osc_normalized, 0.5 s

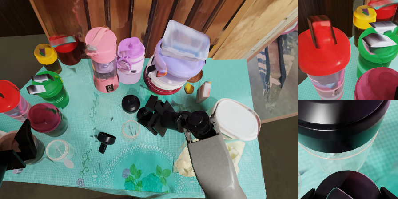R 485 -90 27, 41 62 -67, 83 -56 -1, 58. L 438 259 191, 92 2 -40, 2 -100 0, 89. Camera 309 18 646, 35 -20 -92, -13 -98 16

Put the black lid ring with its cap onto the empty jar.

[-0.159, -0.017, 0.495, -0.001, -0.012, -0.076, -0.17, 0.000, 0.000, 0.000, 0.000, 0.000, 0.000, -0.98]
